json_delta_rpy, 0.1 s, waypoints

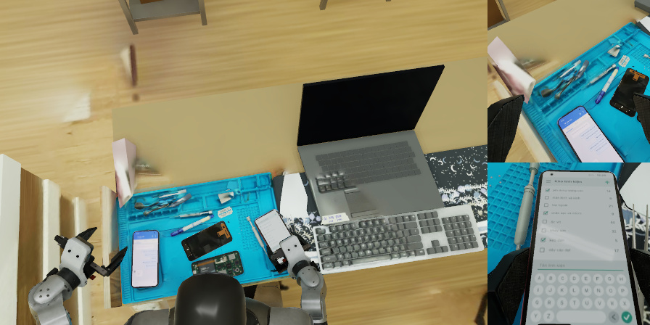R 198 -154 15, 70 37 -61, 47 -88 0, 76. L 185 253 235, 71 -45 -53, -52 -85 3, 82. Camera 75 -48 1107, 31 -1 -95, -2 -100 0

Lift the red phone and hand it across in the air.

{"right": {"position": {"x": 10.4, "y": 20.3, "z": 32.2}, "rotation": {"roll": 0.4, "pitch": -0.1, "yaw": 12.6}, "grip": 0.76}, "left": {"position": {"x": 32.3, "y": -46.4, "z": -28.1}, "rotation": {"roll": -2.3, "pitch": -3.5, "yaw": -16.5}}}
